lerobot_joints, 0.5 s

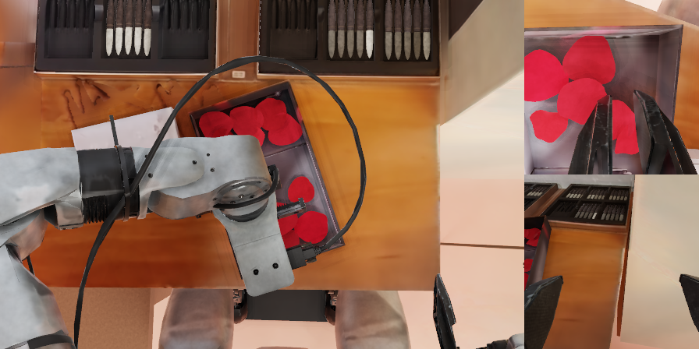R joints 64 -20 0 -30 21 -24 17, 119 -199 121, 94 15 -31, 15 -99 -2, 82. L joints -74 40 -93 -12 3 2 -68, 163 31 37, -28 -8 -96, -32 95 1, 12. Camera 160 8 709, 10 3 -99, 2 -100 -2
{"right_j1.pos": 64.3, "right_j2.pos": -19.8, "right_j3.pos": -0.1, "right_j4.pos": -30.2, "right_j5.pos": 20.5, "right_j6.pos": -24.3, "right_j7.pos": 17.5, "right_grip.pos": 100, "left_j1.pos": -73.7, "left_j2.pos": 40.5, "left_j3.pos": -92.7, "left_j4.pos": -12.0, "left_j5.pos": 3.2, "left_j6.pos": 2.1, "left_j7.pos": -68.1, "left_grip.pos": 15}

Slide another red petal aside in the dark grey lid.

{"right_j1.pos": 64.3, "right_j2.pos": -19.8, "right_j3.pos": -0.1, "right_j4.pos": -30.2, "right_j5.pos": 20.5, "right_j6.pos": -24.3, "right_j7.pos": 17.5, "right_grip.pos": 100, "left_j1.pos": -70.5, "left_j2.pos": 30.6, "left_j3.pos": -94.8, "left_j4.pos": -13.8, "left_j5.pos": 5.2, "left_j6.pos": 14.6, "left_j7.pos": -65.7, "left_grip.pos": 13}
